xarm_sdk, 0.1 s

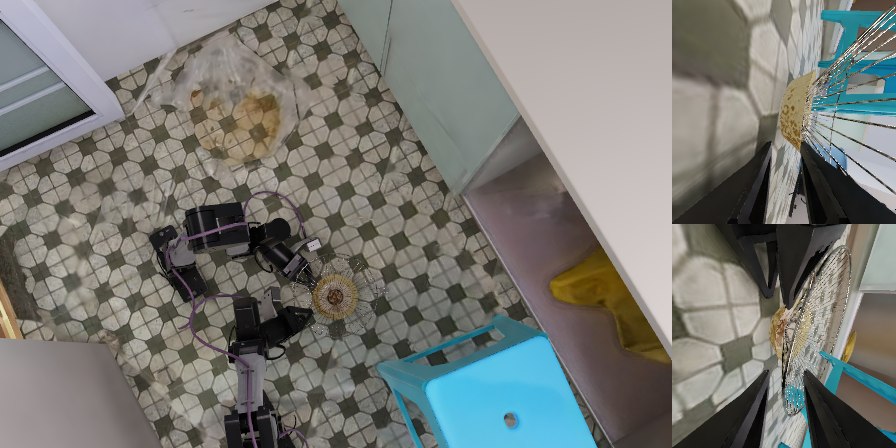R 214 -42 82, 79 -3 -61, 61 2 79, 33. L 269 28 28, 31 -88 -36, 15 -33 93, 29. Camera 232 -166 2000, 8 15 -99, 86 -50 0
right.set_servo_cartesian([213.6, -42.3, 81.9, 127.4, 1.8, 89.1])
right.set_gripper_position(309)
left.set_servo_cartesian([268.5, 27.8, 27.9, 110.9, 1.7, 20.0])
left.set_gripper_position(271)

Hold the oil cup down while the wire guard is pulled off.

right.set_servo_cartesian([220.4, -36.7, 75.4, 127.6, 0.9, 89.9])
right.set_gripper_position(303)
left.set_servo_cartesian([276.5, 24.4, 28.1, 110.5, 0.7, 20.7])
left.set_gripper_position(264)
